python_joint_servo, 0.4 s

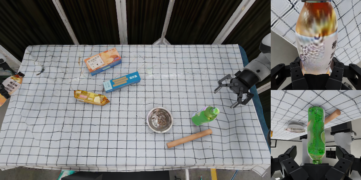R joints -38 56 21 -67 8 61 -18, 495 -379 158, -66 61 -43, -68 -73 0, 85. L joints 35 34 7 -98 9 112 25, 415 661 106, -39 -6 -92, -51 -82 27, 54. Camera 223 2 852, 36 3 -93, 12 -99 1
right.servo_j([-0.658, 0.980, 0.365, -1.168, 0.139, 1.073, -0.314])
right.gripper.move(0.085)
left.servo_j([0.602, 0.600, 0.118, -1.715, 0.158, 1.957, 0.438])
left.gripper.move(0.054)

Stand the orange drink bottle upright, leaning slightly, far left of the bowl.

left.servo_j([0.699, 0.571, 0.037, -1.672, 0.118, 1.750, 0.898])
left.gripper.move(0.014)
